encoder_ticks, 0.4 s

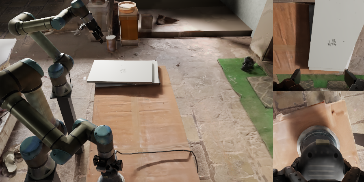R joints 53 -96 122 -117 -90 -109, 407 -486 152, 0 0 -100, -96 29 0, 81. L joints 73 -126 111 -103 -81 -14, 376 416 423, 47 2 -88, 1 100 3, 88. Camera 495 -1094 1212, 7 75 -65, 100 -9 0
2655,956,3438,718,1026,803,81,2878,618,3315,880,1124,1892,88

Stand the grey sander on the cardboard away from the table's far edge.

2646,945,3454,711,1026,777,42,2878,618,3315,880,1124,1892,88
